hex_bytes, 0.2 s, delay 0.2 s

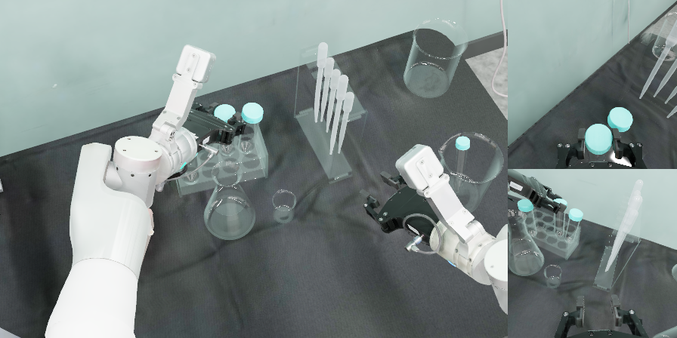R 182 885 504, -50 46 74, 76 -19 62, 34. L -50 913 656, 41 52 75, 88 -2 -47, 34. Camera 1048, 0 85 52, 100 0 0

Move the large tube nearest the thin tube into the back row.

80080080080080080082C9057F5753800800800FFF
